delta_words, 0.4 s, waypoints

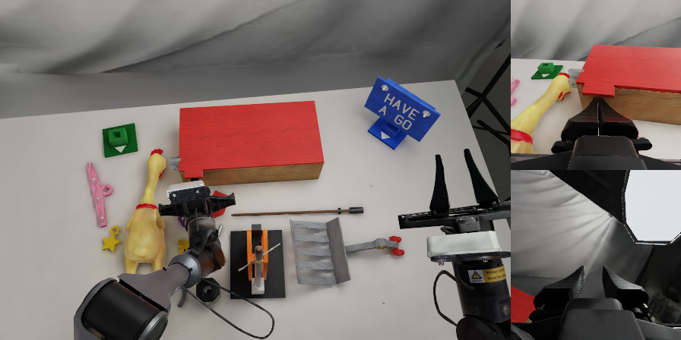R 262 466 233, -16 -33 93, 87 -49 -2, 27. L -137 830 363, -16 38 91, 98 1 17, 0. Camera 899, 0 90 43, 100 0 0

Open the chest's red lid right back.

R left 1 away 1 tipaway 0 open 1 L left 1 up 53 away 5 tipaway 0
